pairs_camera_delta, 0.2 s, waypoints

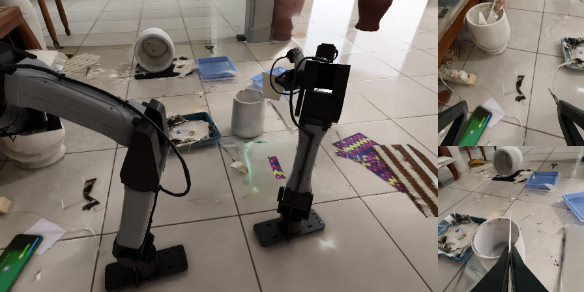R 217 -241 1010, -61 -17 78, 78 -29 55, 3. L -408 -45 592, -32 9 94, 91 -24 33, 98. Camera 684, 0 -79 -61

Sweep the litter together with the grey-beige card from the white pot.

R: position x=+56 y=+17 z=-12 rotation rx=-2.7 ry=+13.4 rz=-4.0 grip=-3 | L: position x=+1 y=-1 z=+0 rotation rx=+0.0 ry=+0.1 rz=+0.0
